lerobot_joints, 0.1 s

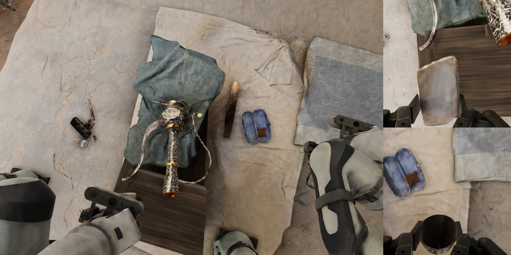R joints -8 -14 -10 -140 0 127 -17, 439 -603 255, 3 3 -100, 0 -100 -3, 50. L joints -3 -8 -74 -105 -5 101 -72, 100 -55 398, 5 4 -100, -7 -100 -4, 58. Camera 277 -207 1045, 16 5 -99, 27 -96 0
{"right_j1.pos": -7.6, "right_j2.pos": -13.9, "right_j3.pos": -10.2, "right_j4.pos": -139.7, "right_j5.pos": -0.2, "right_j6.pos": 126.5, "right_j7.pos": -17.2, "right_grip.pos": 57, "left_j1.pos": -3.0, "left_j2.pos": -8.3, "left_j3.pos": -74.0, "left_j4.pos": -104.9, "left_j5.pos": -5.3, "left_j6.pos": 100.7, "left_j7.pos": -71.8, "left_grip.pos": 66}

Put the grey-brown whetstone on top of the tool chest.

{"right_j1.pos": -8.4, "right_j2.pos": 0.7, "right_j3.pos": -12.0, "right_j4.pos": -128.9, "right_j5.pos": 0.3, "right_j6.pos": 128.7, "right_j7.pos": -20.7, "right_grip.pos": 12, "left_j1.pos": -17.3, "left_j2.pos": 20.0, "left_j3.pos": -74.4, "left_j4.pos": -91.7, "left_j5.pos": 17.8, "left_j6.pos": 97.0, "left_j7.pos": -91.4, "left_grip.pos": 20}
